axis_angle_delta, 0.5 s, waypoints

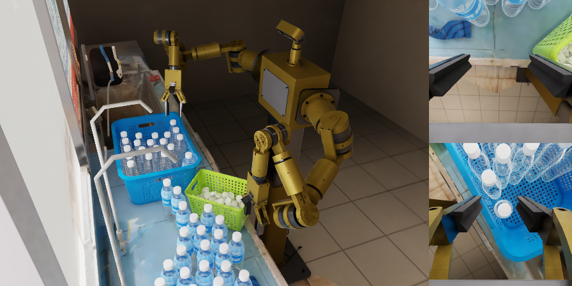R 463 -235 264, 14 27 -95, 87 -50 -1, 56. L 354 487 161, 2 1 -100, 1 -100 -1, 89. Camera 782 1238 1110, -28 -77 -56, -94 34 0

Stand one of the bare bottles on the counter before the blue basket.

right position: 0.3 -1.9 -3.9; rotation: -0.81 -0.49 -0.33 0.4; gripper: 4.6
left rotation: -0.14 -0.97 0.20 0.1
